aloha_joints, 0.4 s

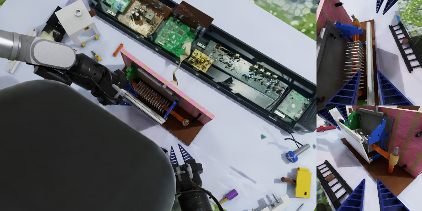R joints 9 -40 48 -76 -1 -34 -82, 197 -110 68, 60 73 -34, 78 -63 2, 23. L joints -29 62 -71 -98 -62 -18 18, 249 98 110, 10 -75 -66, -97 9 -25, 34. Camera 145 -71 989, 15 10 -98, 54 -84 0
[-0.512, 1.089, -1.244, -1.716, -1.075, -0.317, 0.317, 0.33, 0.158, -0.692, 0.843, -1.332, -0.017, -0.590, -1.424, 0.23]

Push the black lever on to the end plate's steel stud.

[-0.295, 1.251, -1.038, -1.851, -0.944, -0.294, 0.488, 0.34, 0.158, -0.692, 0.843, -1.332, -0.017, -0.590, -1.424, 0.24]
